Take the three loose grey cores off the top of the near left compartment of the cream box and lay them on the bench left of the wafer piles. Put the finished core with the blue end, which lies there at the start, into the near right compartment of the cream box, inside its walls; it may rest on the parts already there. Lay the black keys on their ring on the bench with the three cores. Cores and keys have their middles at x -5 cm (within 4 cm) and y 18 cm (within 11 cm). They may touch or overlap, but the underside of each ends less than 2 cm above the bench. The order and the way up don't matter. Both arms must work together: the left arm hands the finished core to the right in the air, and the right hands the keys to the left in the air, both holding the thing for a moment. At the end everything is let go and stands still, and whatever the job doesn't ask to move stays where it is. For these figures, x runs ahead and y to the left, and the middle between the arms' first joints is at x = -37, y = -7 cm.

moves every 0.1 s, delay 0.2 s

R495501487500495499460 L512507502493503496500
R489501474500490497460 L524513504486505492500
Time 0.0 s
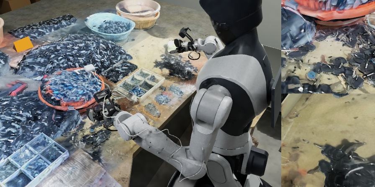C541 R546694586407523530530498595114e643723518 L452692448437529572576501565120e554719389

R487501468501488496460 L529513506484506491500
R487501468501489497460 L529513507484507491500e483487464
R487501468501489497468 L528513506484507492500e478483458
R487502468501488497483 L529516504482507492500
R487501468501488497495 L530516506483507491500
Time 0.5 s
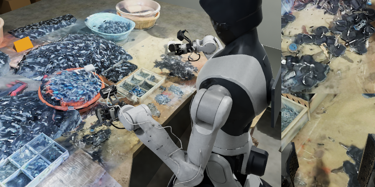C541 R541695572405528513513496599049e644722520 L464699450450555567582504557120e548714379

R487501468500488496500 L529513507484507491500e463461453
R487500468501488497500 L529514505483507491500e457448448
R487500469501489497500 L528517502482508492500
R492501481500493498500e507494515 L516509502489505496500
R493499484501494499500e508492517 L513507502491503496500e475467488
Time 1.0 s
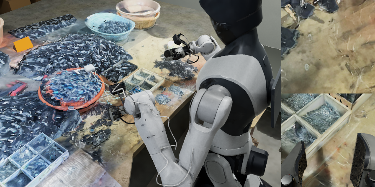C541 R535696555406534493491496600045e644721525 L480707452470580552589504546120e532698361

R493503482501493497500 L517510502490504494500e471460489
R492502480500492498500 L515510500489504495500
R495500490500496499500 L508505500494502497500
R496501492500497499500e504494511 L507503502495502498500e486479499
R496501490500496499500e505493513 L508504501494502497500e484476499
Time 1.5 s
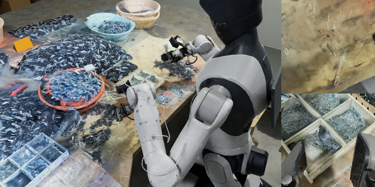C541 R532696547408536484481495598045e645719531 L488711453480589541592502540120e520683357

R497502490501496498500 L506504500494502498500
R497500492 L505503500496502498500
R497500493500498499500 L505503501497501498500e491487502
R497500493500497499500e501495509 L505503500496501498500e490484501
R497500494500497499500e502494510 L504503500496501499500
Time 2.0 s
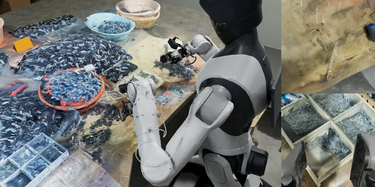C541 R530696543410538479475496597045e645717535 L492713454486593534593500537120e514676358

R497501494 L504502500496501499500
R498500497 L502501501e495492502
hold
hold
hold
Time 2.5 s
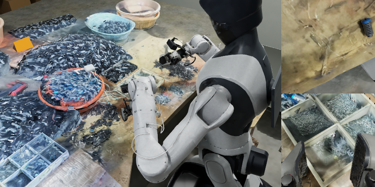C541 R529696541411539477473496596045e645716537 L494714454488595530594501535120e511672359

hold
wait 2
R495501486500494499500 L510507503496495497460
R490502473500489497500 L520514506492490494460
R487502469501488497500 L524517507490490494460
R487501470501489497500 L523516508489490495460
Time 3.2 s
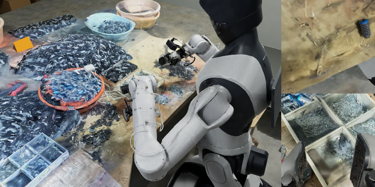C541 R528696535414541470466497594045e643715539 L497717455490597524590498543089e508669363

R487501469501489497500e484489520 L521518507489490495460
R487500468501488497500e484487522 L518520506489491495471
R493502483501493498500 L511513504494495497487
R493501485501494498500 L505513502495496497500
R493502482501493498500 L504517502494493496500e493496517
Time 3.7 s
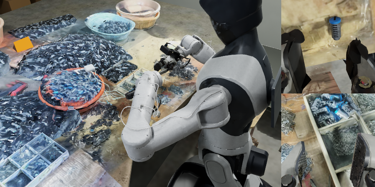C541 R522697521423545455449498586045e634711547 L507726457498600505580499560035e498662376

R492500480500493498500e488490512 L506518502493493496500e493495518
R495501489500496499500e496489514 L501510501496497499500
R497502493501497499500 L501503501
R497502492501496499500
R496500491500496499500 Le497487502
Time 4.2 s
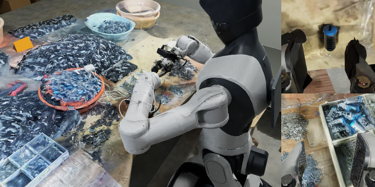C541 R519697514429547448441499581045e629708551 L509732457501600498576500566035e496659381

R496500492500497499500e494493508 Le497484503
R497500493500497499500e496491509 L498499500
R498502495
R497501494501498499500
R497501493500497499500 Le498487502
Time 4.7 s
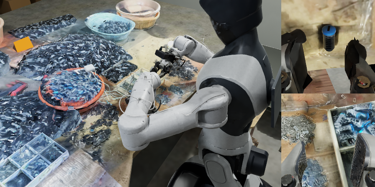C541 R518697510432548445437500578045e626706553 L509732458501600498576500565035e495656382

R498500496 Le498487502
Re501496504 L497499499
Re502496505
hold
hold
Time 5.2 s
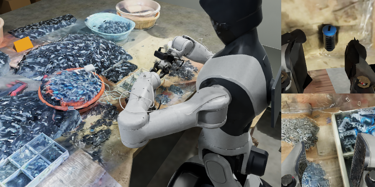C541 R517697508434549443435500576045e625705553 L509732458501600498576500565035e495653382

hold
L501503500
L502506500
L502507500
L502507500e499495504
L502508500e498493504
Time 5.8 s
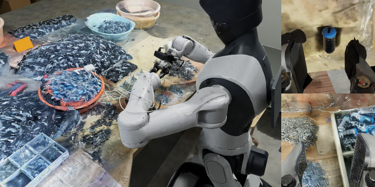C541 R517697508434549443435500576045e625705554 L509733458501600498576500565035e495653383

L500506500
L500504500
L501503500
L501503500
L501503500
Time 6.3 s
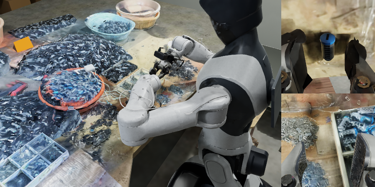C541 R517697508434549443435500576045e625705554 L509736458501600499576500565035e495652384

L501503500e499494503
L501503500e499493503
L500502500
L500500500
hold
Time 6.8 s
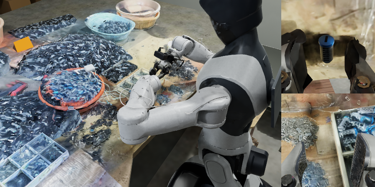C541 R517697508434549443435500576045e625705554 L510736458501600499576500565035e494651384

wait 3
L501499500
L501499500500500500465
L501499500500500500465
L501500500500500500478
L501500500500500500489
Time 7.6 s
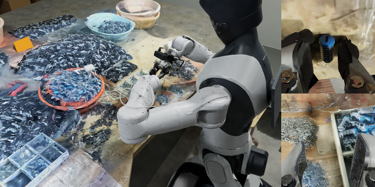C541 R517697508434549443435500576045e625705554 L510736458501600498576500565011e494650384

L501500500500500500489
L501500500500500500489
L501494500
L501488500
L499475501
L498465501
L497476502
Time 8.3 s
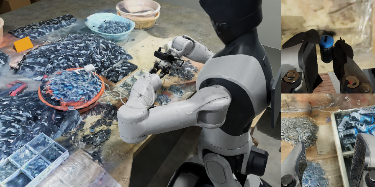C541 R517697508434549443435500576045e625705554 L510730457502600497576500565011e494648384

L497492502e501490499
Le500493500
hold
hold
hold
